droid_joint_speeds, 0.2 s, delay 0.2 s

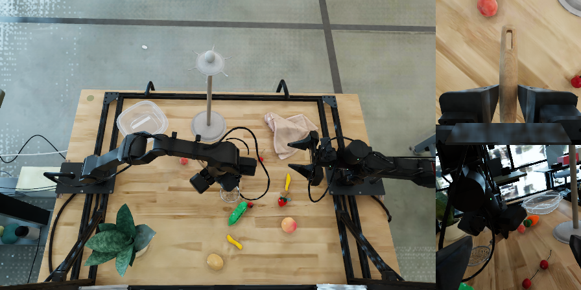R joints -5 1 1 -2 2 14, 28 -217 200, 13 99 -5, 96 -13 -24, 80. L joints 4 134 116 -81 -7 45, 5 41 77, 14 15 -98, 66 -75 -2, 23. Camera -313 52 1052, 40 -3 -91, 0 -100 3

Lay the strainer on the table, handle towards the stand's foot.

[0.00, 0.00, 0.00, 0.00, 0.00, 0.00, 0.00, 0.09, 0.04, 0.05, 0.09, -0.05, 0.59, 1.00]
